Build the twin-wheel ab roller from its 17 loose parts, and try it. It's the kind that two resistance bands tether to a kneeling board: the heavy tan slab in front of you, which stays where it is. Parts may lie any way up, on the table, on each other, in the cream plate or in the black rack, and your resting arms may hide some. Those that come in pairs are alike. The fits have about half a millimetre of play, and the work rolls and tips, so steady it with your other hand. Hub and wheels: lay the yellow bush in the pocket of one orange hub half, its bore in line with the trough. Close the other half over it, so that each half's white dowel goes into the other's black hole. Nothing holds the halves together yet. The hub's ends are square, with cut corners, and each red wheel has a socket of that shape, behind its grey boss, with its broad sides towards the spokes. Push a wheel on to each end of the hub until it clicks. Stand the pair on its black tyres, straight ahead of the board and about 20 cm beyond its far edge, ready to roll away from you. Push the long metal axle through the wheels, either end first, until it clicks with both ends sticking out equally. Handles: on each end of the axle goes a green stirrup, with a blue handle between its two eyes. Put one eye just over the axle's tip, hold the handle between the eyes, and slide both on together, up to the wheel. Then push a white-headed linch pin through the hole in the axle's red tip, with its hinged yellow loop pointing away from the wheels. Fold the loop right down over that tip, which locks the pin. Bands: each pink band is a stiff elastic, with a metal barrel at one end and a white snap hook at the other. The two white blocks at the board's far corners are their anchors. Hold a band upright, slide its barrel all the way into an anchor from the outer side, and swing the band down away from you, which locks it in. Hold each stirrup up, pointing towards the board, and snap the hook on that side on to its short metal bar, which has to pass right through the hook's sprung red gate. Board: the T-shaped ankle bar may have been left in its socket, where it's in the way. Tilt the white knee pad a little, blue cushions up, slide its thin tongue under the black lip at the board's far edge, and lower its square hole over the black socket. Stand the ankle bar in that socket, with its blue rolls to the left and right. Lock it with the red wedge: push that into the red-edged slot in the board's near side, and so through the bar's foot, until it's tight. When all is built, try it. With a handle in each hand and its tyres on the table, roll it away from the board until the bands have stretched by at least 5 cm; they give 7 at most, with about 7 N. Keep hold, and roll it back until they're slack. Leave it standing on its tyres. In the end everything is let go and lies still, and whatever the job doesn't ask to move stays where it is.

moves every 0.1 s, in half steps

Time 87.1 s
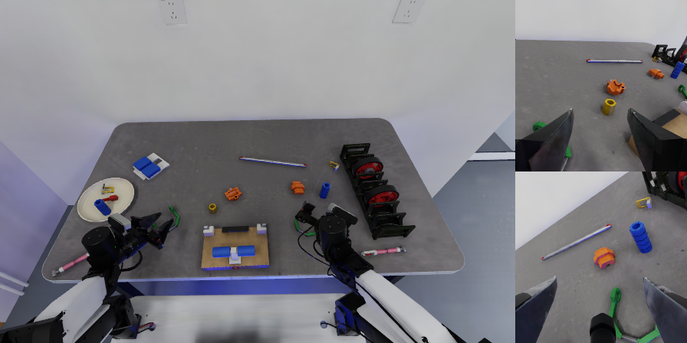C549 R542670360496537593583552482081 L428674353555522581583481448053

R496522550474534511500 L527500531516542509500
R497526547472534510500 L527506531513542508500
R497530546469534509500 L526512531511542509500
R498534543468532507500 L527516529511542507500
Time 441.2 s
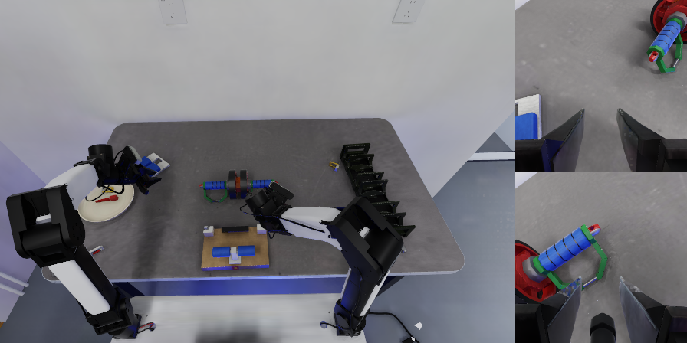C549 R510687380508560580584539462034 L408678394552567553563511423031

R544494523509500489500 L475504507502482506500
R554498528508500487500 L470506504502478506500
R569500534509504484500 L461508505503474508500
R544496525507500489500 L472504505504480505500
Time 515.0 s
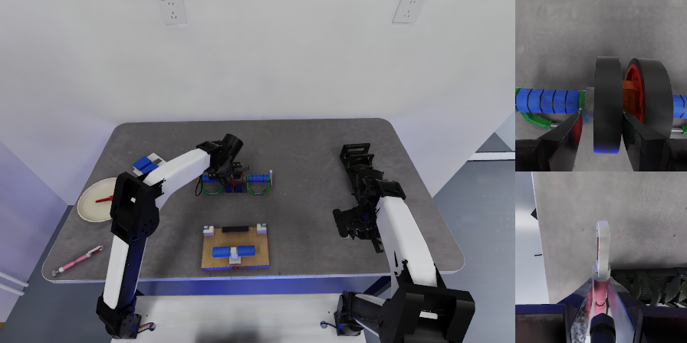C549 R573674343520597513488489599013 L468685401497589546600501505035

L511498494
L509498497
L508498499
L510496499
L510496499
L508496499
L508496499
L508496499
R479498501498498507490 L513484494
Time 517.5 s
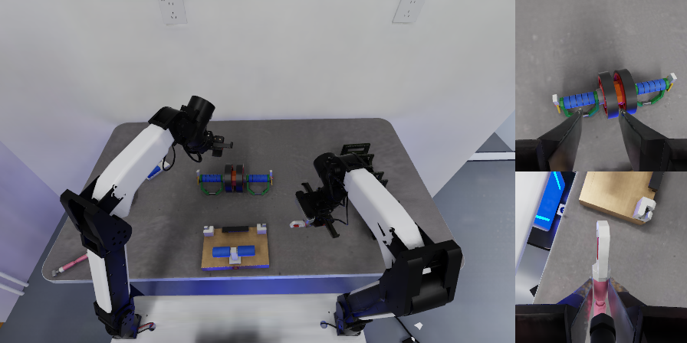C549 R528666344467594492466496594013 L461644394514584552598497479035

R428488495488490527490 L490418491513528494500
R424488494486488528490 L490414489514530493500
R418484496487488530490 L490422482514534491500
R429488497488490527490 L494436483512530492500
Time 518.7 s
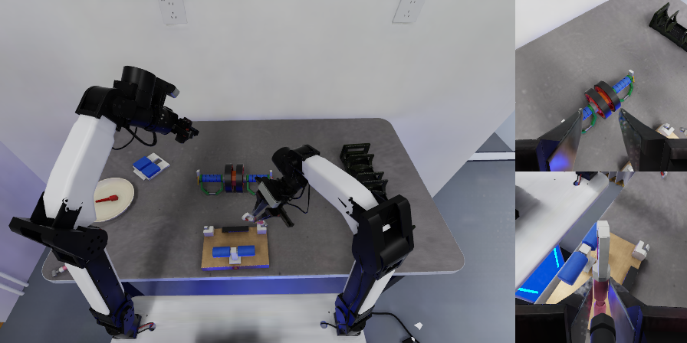C549 R489660344434567466448492585013 L452618385547571552576497435035

R431484496488488525490 L509474476516530490500
R431482496488488525490 L512480473518532492500
R427482496486488528490 L512486468518534492500
R435484495488490525490 L512484473518530490500
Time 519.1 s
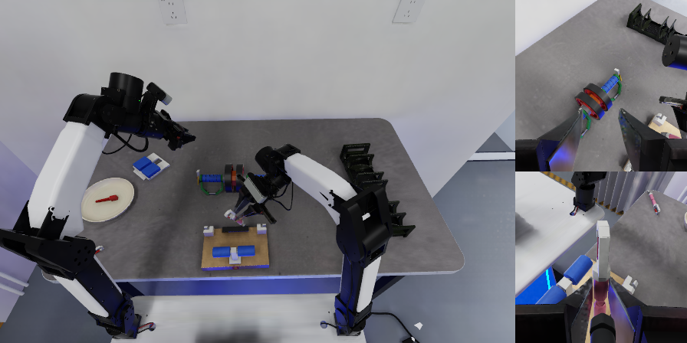C549 R476657344428555457443489581013 L452618380558566547564498423035

R448486497489492523490 L514494466520534489500
R451486498490492520490 L517506456521540488500
R467492497492494513490 L520520449524544490500
R484496495494498508490 L524528445526544489500
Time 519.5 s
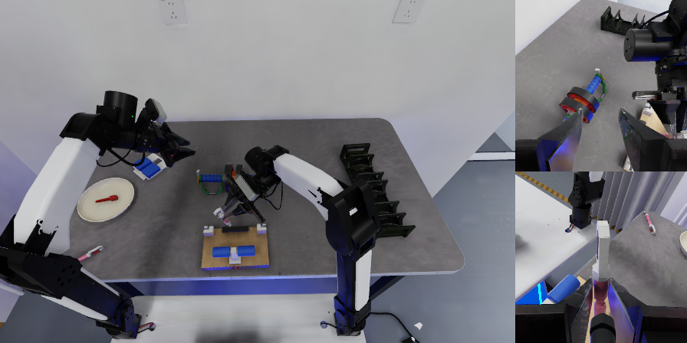C549 R470656344425547452441486579013 L453624372570560538546502411035

R495496498495500504490 L520510466520530491500
R497496497495500504490 L519512470518526490500
R497496497495498504490 L521528461518530490500
R497498497495498504490 L520530459516530490500
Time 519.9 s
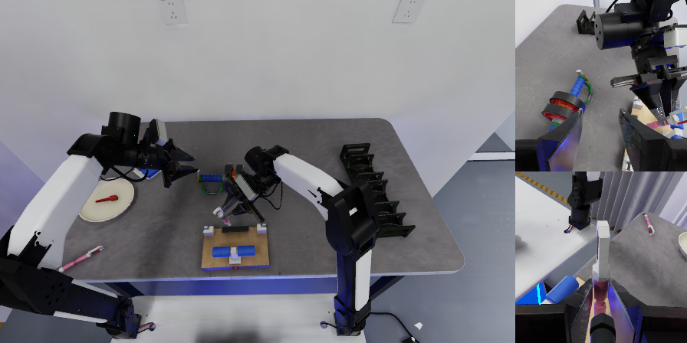C549 R469656344425546453441486579013 L455631366577556531534506406035

R498498494 L521528461518528490500
R498498494 L522534459520528489500
R499498496 L525540456520530489500
R497498497 L526542457518528490500
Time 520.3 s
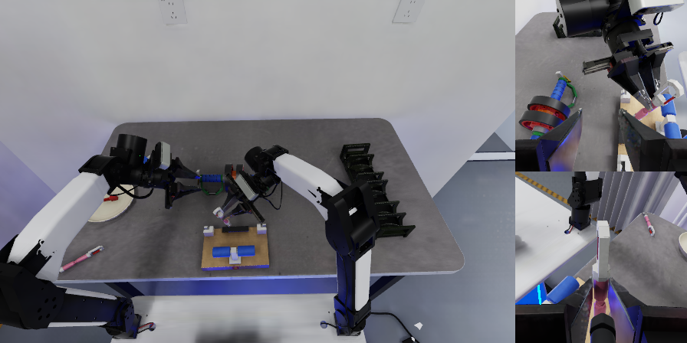C549 R469656344425546452441486579013 L457644358583551521518512402035

R497498497 L526542459517528488500
R497498497 L526542459517526488500
R497500497 L521518474514518491500
R499500496 L518516477512516492500
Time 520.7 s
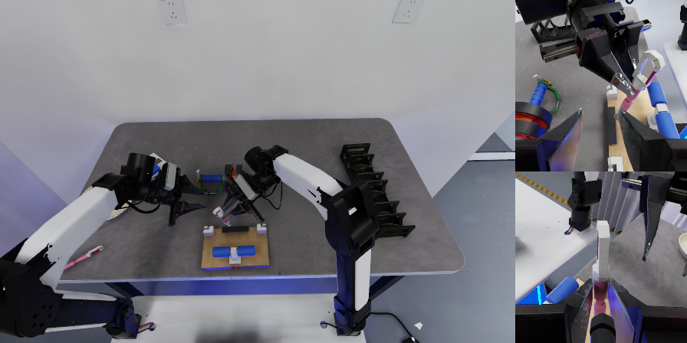C549 R469656344425545452441486579013 L460654352586548515507517402035

L519522475512516492500
L520528472509516490500
L518518477511514490500
L515508482509512490500
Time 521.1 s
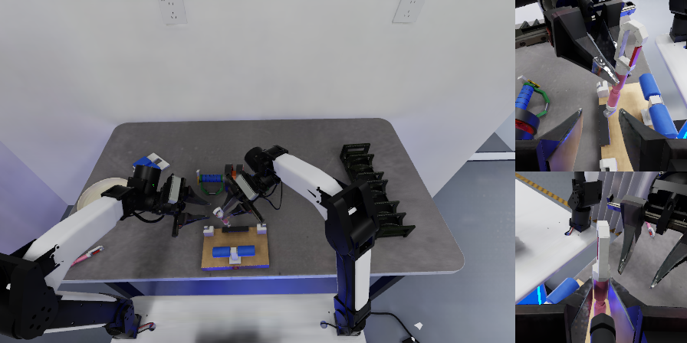C549 R469656344425545452441486579013 L462661348588547511502519402035

L514502485508512491500
L514500487508510491500
L513500487506510492500
L511498488506508494500
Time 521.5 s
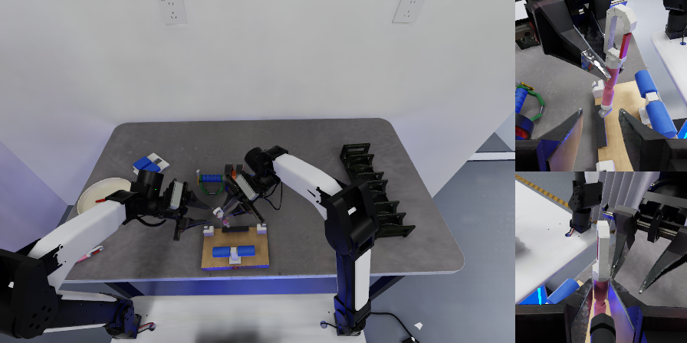C549 R469656343425544451441487579013 L463664346588546509498521402035

L511498488506508494500
L511500488504508492500
L511498490504508492500
L509492490504506492500
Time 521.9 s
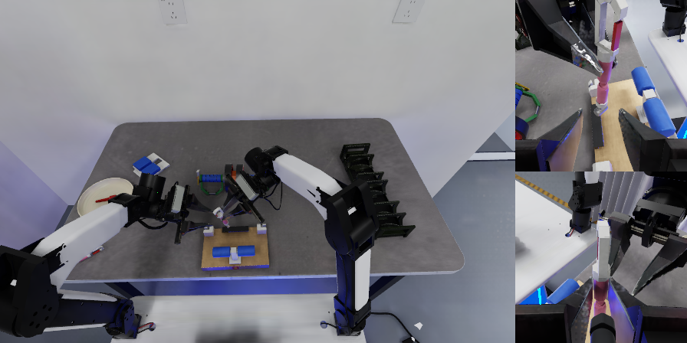C549 R469656343425544451441487579013 L463667345589546507497522403035

L508488493504506492500
L508486493504506492500
L508484493504506492500
L508484493504506494500
L506486494502506495500
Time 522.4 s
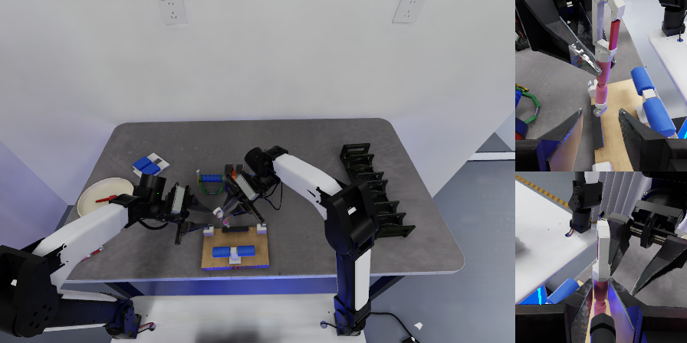C549 R469656343425544451441487579013 L464667345589546507496523403035

L506486494502504493500
L507486496502504493500
L507484496502504493500
L506484494502504493500
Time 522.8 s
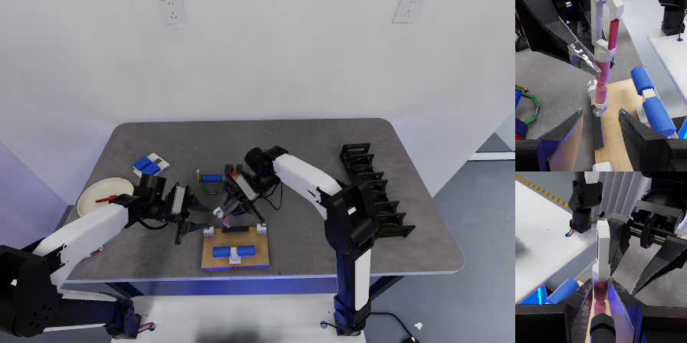C549 R469656343425544451441487579013 L464667345589545507496523403035

L506484494502504493500
L506486494502504493500
L506486494502504493500
L506484494502504493500
L506484494502504493500
L506484494502504493500
L507484496502504493500
L506486494502504493500
L506484494502504493500
L506484494502504495500
L506484494502504495500
L506486494502504493500
L507486496502504493500
L507484496502504493500
L507486496502504493500
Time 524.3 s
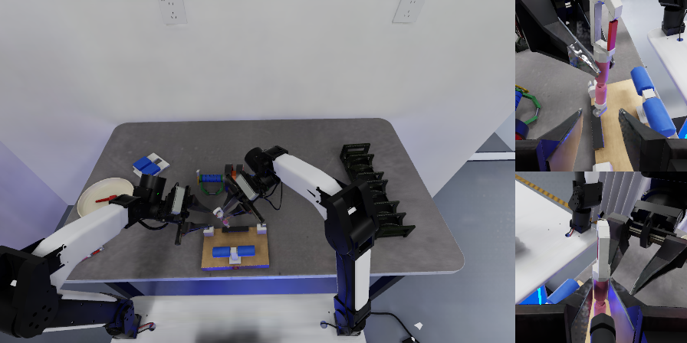C549 R469656343425544451441487579012 L464667345589545507496524403035

L507486496502504493500
L506486494502504493500
L506486494500504494500
L506486494500504494500
L506486494500504494500
L517488494502506493500
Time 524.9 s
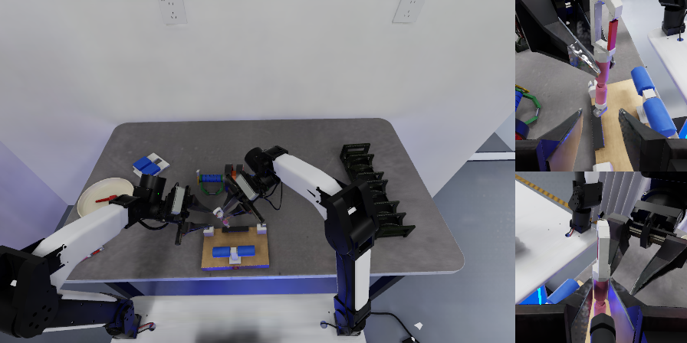C549 R469656343425544451441487579012 L464667345589545507496524403035

L528492495504506492500
L533498497504504492500
L530500500502502495500
L524500502
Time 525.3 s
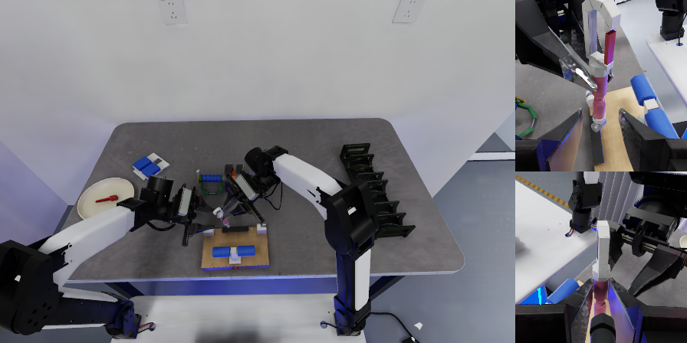C549 R469656343425544451441487579012 L469667344590543506494525403035

L517498500
L515500499
L515500501
L517500500
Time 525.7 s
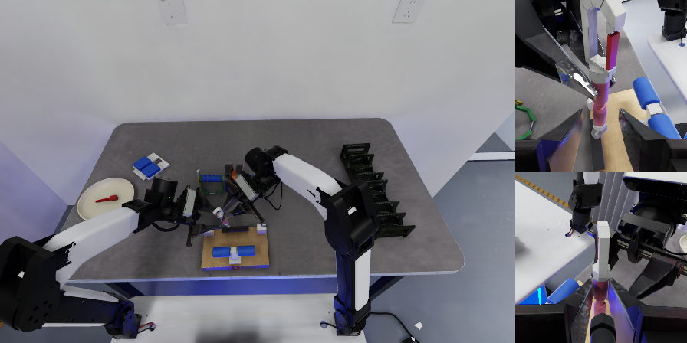C549 R469656343425544451441487579012 L472669344590543506494525403035

L515500501
L513500500
L511498501
L508496499
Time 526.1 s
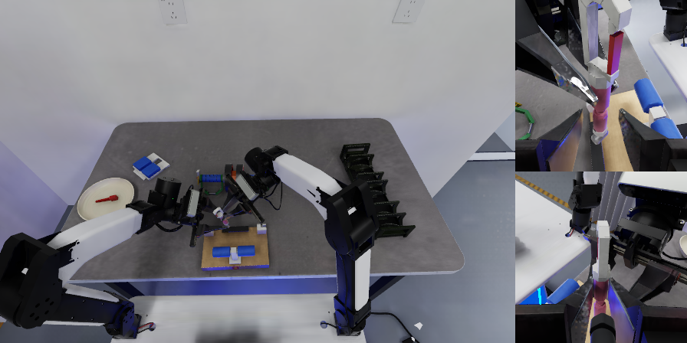C549 R469656343425544451441487579012 L474669345590543506494525403035

L504496501
L504494499501502497464
L504494499501502497464
L504494499501502497480
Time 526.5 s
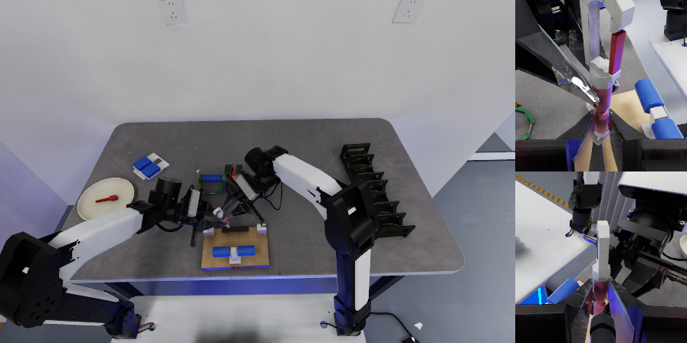C549 R469656343425544451441487579012 L474670345590543506495525403012

L503494497501502497488
L503494497501502497488
L504494499501502497488
L504494499
L503494497
L503494497
L504494499
L504492499
L503494497
L503494497
L504494499
L503494497
L503494497
L504494499
L504494499
L503494497
R498498501500500500522 L503494497
R498500501500500500522 L503494497
R500500500500500500516 L504494499
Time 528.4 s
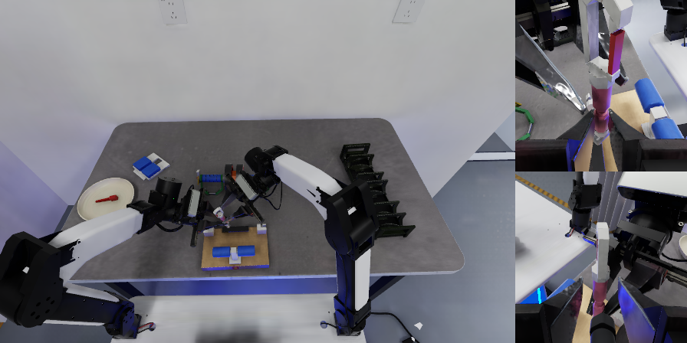C549 R469655343425544451441487579031 L474670345590543506495525403012

L504494499
L502494499
L502494499
L501494497
L501494497
L502494499
L502494499
L502494499
L502494499
L503494497
L501494497
L502494499
L501494497
L501496497
L501496497
L502494499
L501496497
R508494506 L487494494501498497490
R517490511 L473494490499496498490
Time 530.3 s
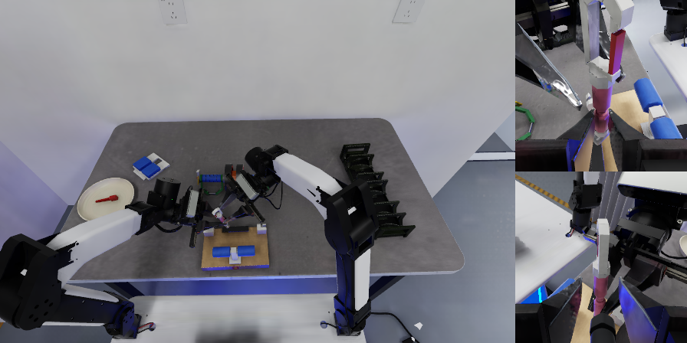C549 R470655344425544451441487579033 L472669344590542507496525403012

R534484520 L453502480495484498490
R548484522 L441514470491476499490
R536490513 L459510480493482498490
R544498510 L463510491494480500490
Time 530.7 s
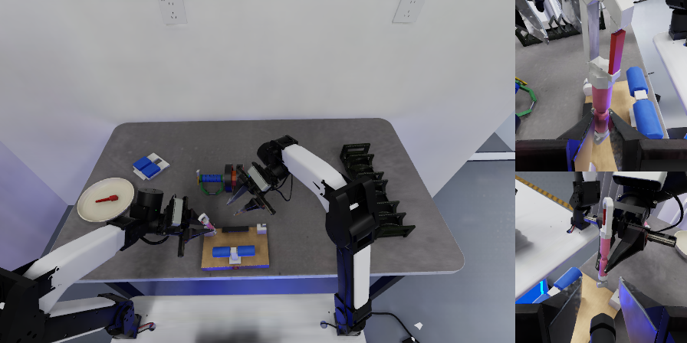C549 R477653348424544452441487580033 L464671340589542516508521402012

R558504514 L454518488493472498490
R553506513 L463514490494476500490
R545506508 L463514498494474500490
R544508504501498497500 L455520499491468499490
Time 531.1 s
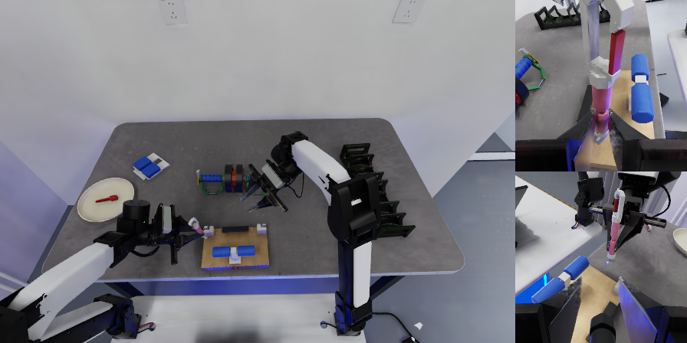C549 R485653350424543451441486580033 L457674338586543527521517404012

R530508502 L453526504489462499490
R515506499 L457522511489462499490
R505504496 L461520522489460499490
R504504494 L465522527489460498490
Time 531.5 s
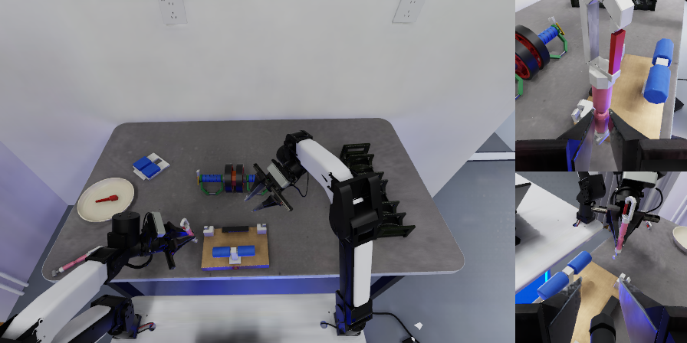C549 R488653351424543452442486580033 L448680339576546545547508412012

R505504496 L473522537490460497490
R503504497 L476520542491460499490
R503504497 L485516548493462498490
R505504496 L491512548495468498490
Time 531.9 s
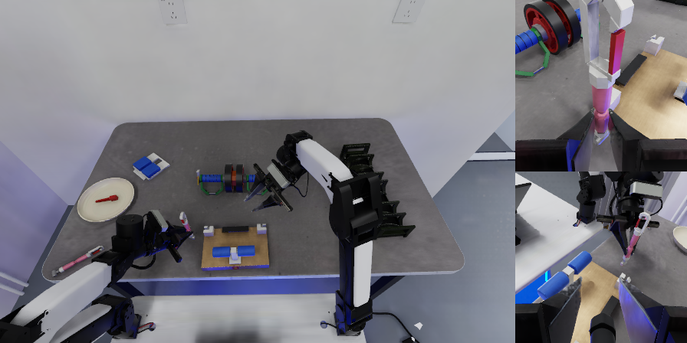C549 R488653351424543452442486580033 L445685346564551557566501425012

R503504497 L495506540497474499490
R503504497 L503502528502482499490
R503504497 L512498521504488499490
R503504497 L513496519504492499490
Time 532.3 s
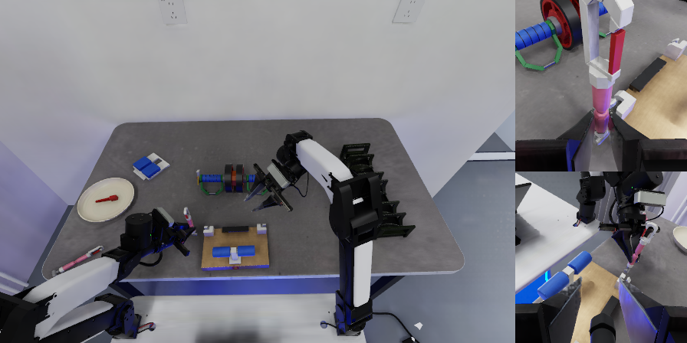C549 R488654351424543452441486580033 L446687350558552562573500432012

R503504497 L510498516502494499490
R503504497 L506496513504494499490
L508492512506496498490
L511492509
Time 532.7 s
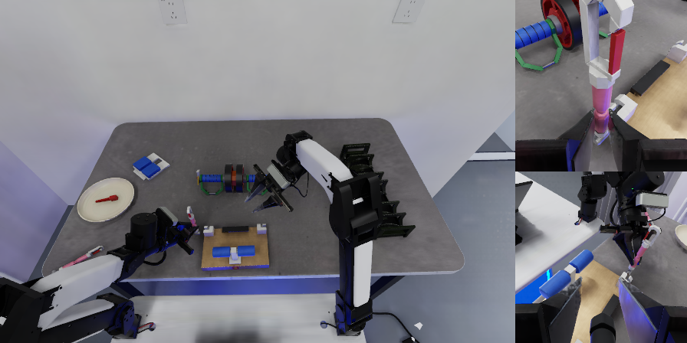C549 R489654351424544451441487580033 L448688351557552563574499433012

L513494506
L509494508
L503492508
L500490506
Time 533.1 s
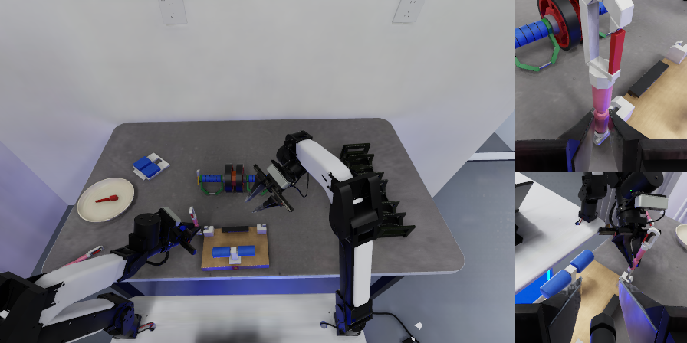C549 R489654351425544451441487580033 L450689352557552563575499433012

L500490506
L500492506
L500492506
L500490506
L499492504
L500492506
L500492506
L499492504
L500490506
L500490506
L499492504
L500490506
L503488508506496500490
L503486508506494500490
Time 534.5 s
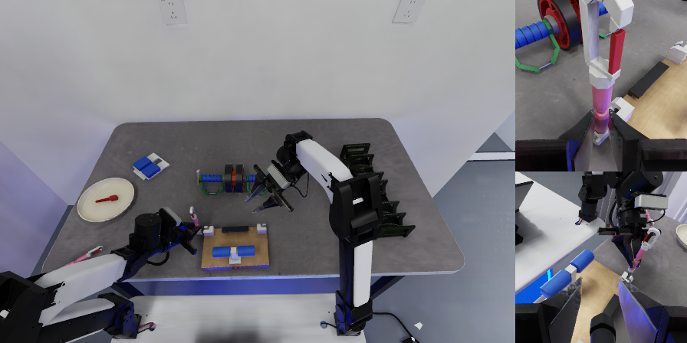C549 R489654351425544451441487580033 L450688352556552564575500434012

L503484509508494499490
L501488508506496498490
L501490508
L500492506
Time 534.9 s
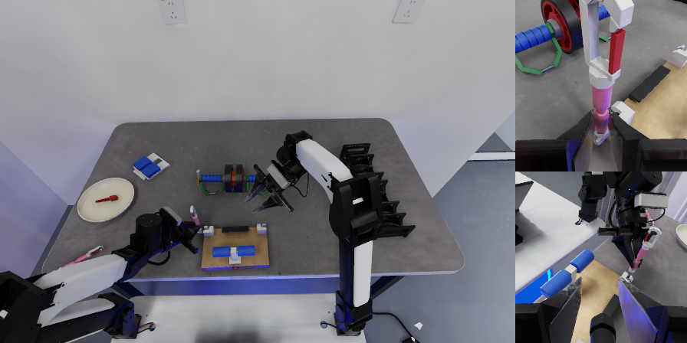C549 R489654351425544451441487580033 L450688352556551565576500435012

L499492504
L499490504
L500490506
L499492504
L499492504
L499492504
L499492504
L499492504
L499492504
L499494504
L499496504
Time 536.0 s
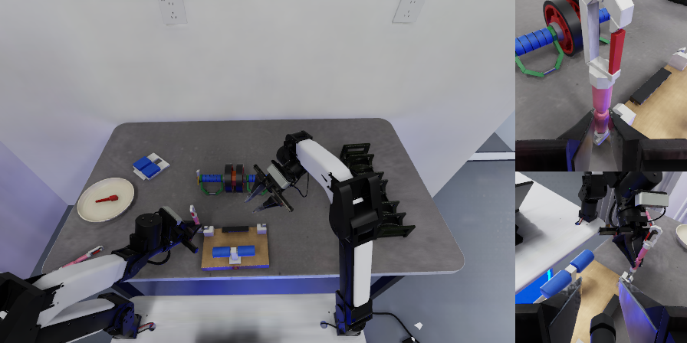C549 R489654351425544451441487580033 L450687353556550566576501435012

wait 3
L503498501
L504498501
L507500502
L509500501
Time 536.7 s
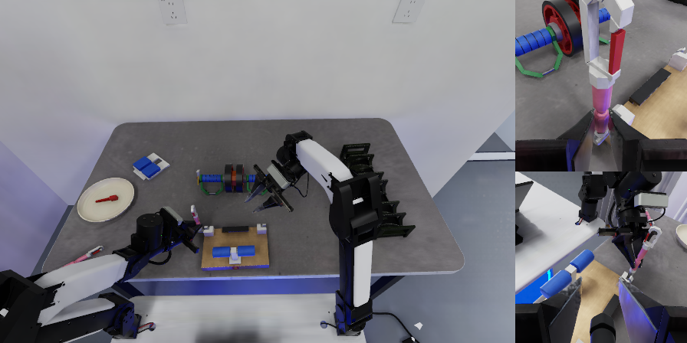C549 R489654351425544451441487580033 L451687353555550566576501435012

L511498501
L511498502
L513498502
L516498503
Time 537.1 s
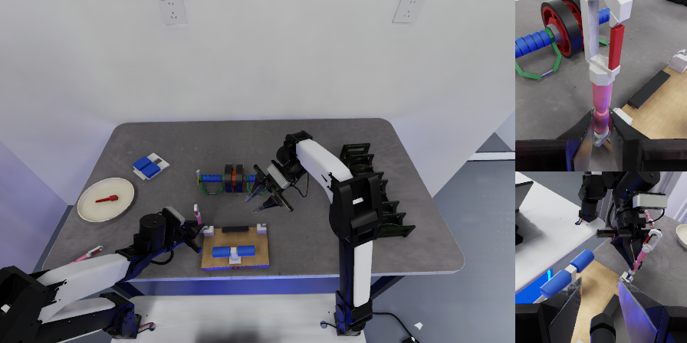C549 R489654351425544451441487580033 L452687353555550567577502436013

L518498502
L521498499
L518500498
L518500498
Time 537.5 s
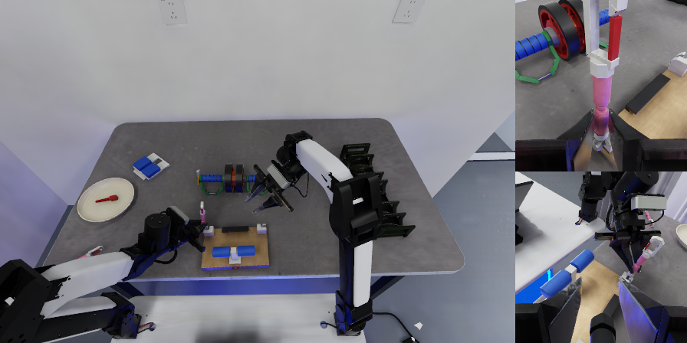C549 R489654351425544451441487580033 L455687354554550568577503437013

L520500497
L520500497
L522496497
L521496495497504497490
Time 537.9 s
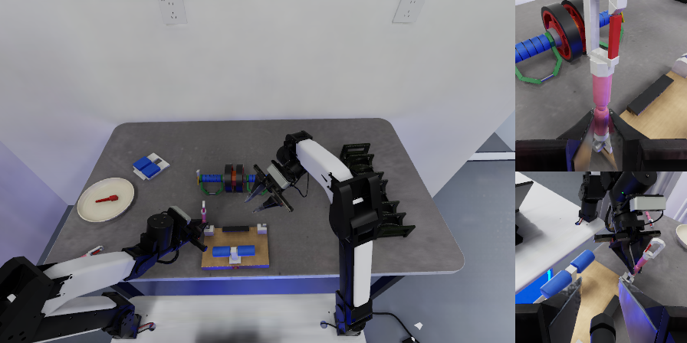C549 R489654351425544451441487580033 L455687355551550570579505439013

L521498493496506495490
L518500492496508495490
L518498492496508493490
L518498492496508493490
L518500492496508493490
L518500492496508493490
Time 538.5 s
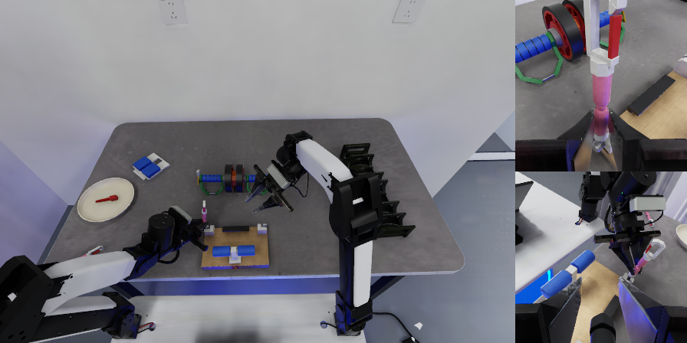C549 R489654351425544451441487580033 L455687355550550570579506439012

L518498492496508493490
L518498490496508493490
L518500490496508495490
L518500490496508495490
L518500490496508495490
L518500490496508495490
L518500490496508493490
L518500490496508495490
L516500492498508494490
L513500494500508494490
L507500496501506491490
L502500495504506492490
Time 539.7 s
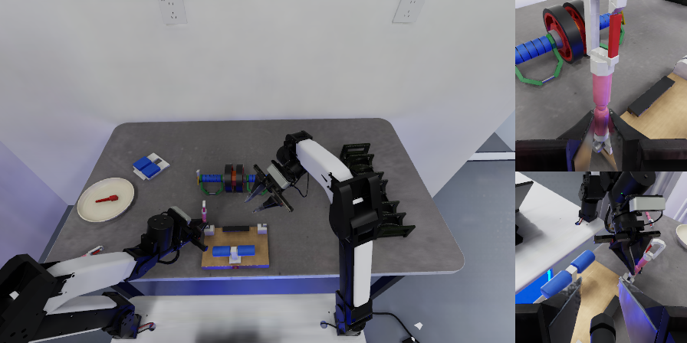C549 R489654351425544451441487580033 L455687355552548571579505439012

L500500494507508489490
L498502494510510486490
L498502494511510483490
L496500495512508485490
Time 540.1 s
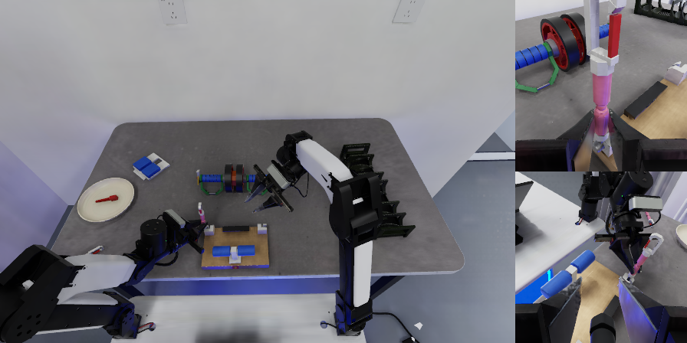C549 R489654351425544451441487580033 L455687354559539571576501436012

L497500497506504494490
hold
L497504497
L497504497
L497502499
hold
L499504498
L499504496
L499502498
hold
L499504496
L499504498
L499504498
L499504498
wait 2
L501502497502500499490
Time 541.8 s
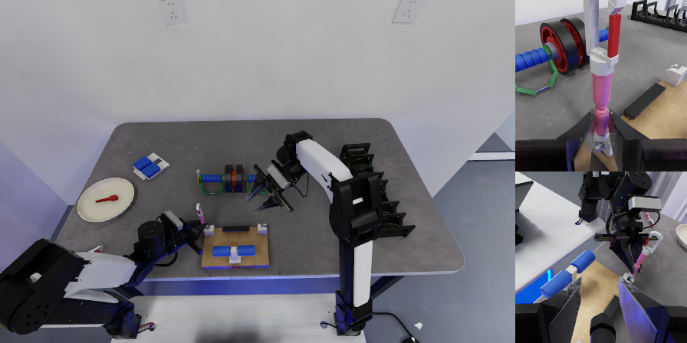C549 R489654351425544451441487580033 L455687354561535571575500434013

L503502497503500497490
L506502498
L508502499501500496490
L509502501499500496490
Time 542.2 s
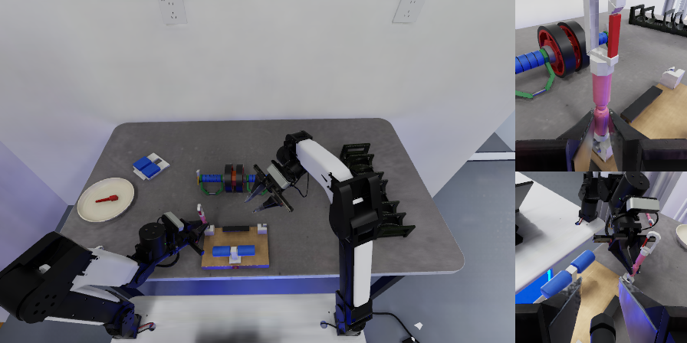C549 R489654351425544451441487580033 L456686354562533571575500434013

L509502501495498498490
L510504499498498501490
L509504497
L508502499
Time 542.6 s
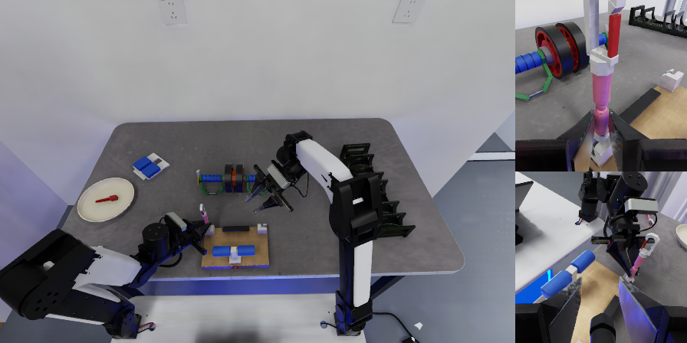C549 R489654351425544451441487580033 L458686354562533571576500435013

L506502500
L504502501
L503504501
L503504501
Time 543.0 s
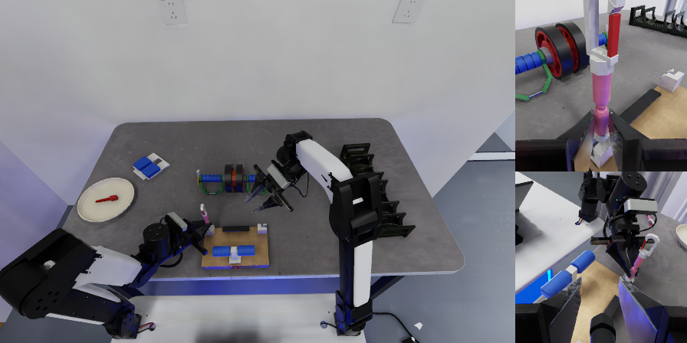C549 R489654351425544451441487580033 L458686354562533572576500435013

L502502499
L504502499
L504504499
L502504499
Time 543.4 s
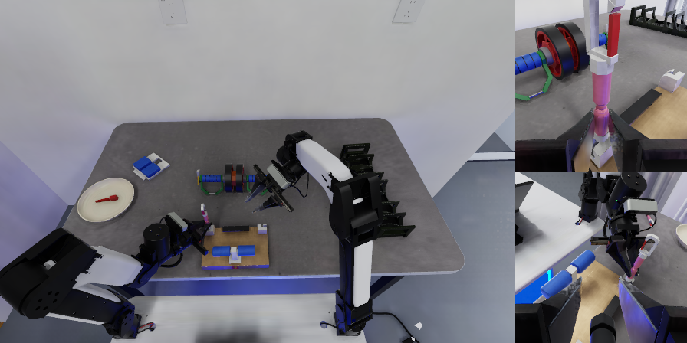C549 R489654351425544451441487580033 L459686354561533572576500435013

hold
L504504499
L504504499
L502502499
L502504499
L504504499
L504502499
L502504499
L503504503488502502490
L504504507479502501490
L503508509466502501490
L504510511458500500490
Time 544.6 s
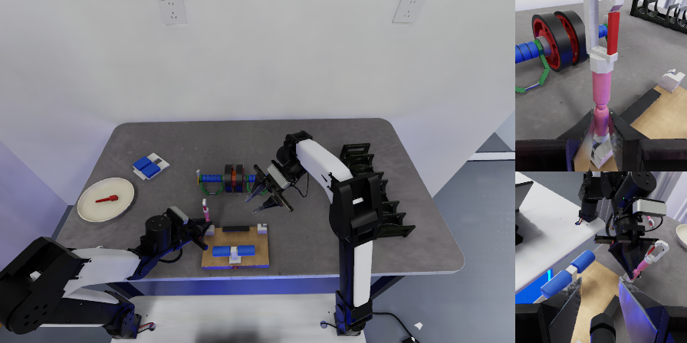C549 R489654351425544451441487580033 L459687356562543566576491435013

L504512511456502500490
L501512510455502499490
L501514508455502499490
L503514508455502499490
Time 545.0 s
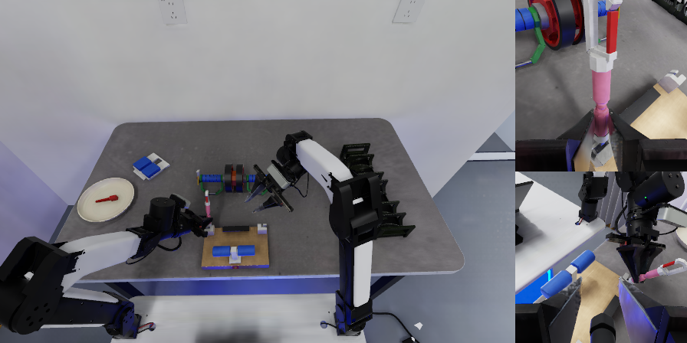C549 R489654351425544451441487580033 L459688358562559552576472441012

L500514506456502500490
L498514505458502500490
L498516505458502500490
L497516503457500498490
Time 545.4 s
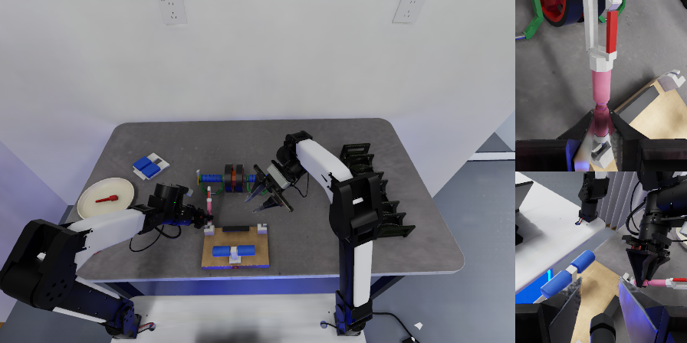C549 R489654351425544451441487580033 L459689360563570533575456450012

L497516503456500500490
L497518503456500500490
L496518501456500500490
L498518501458502500490
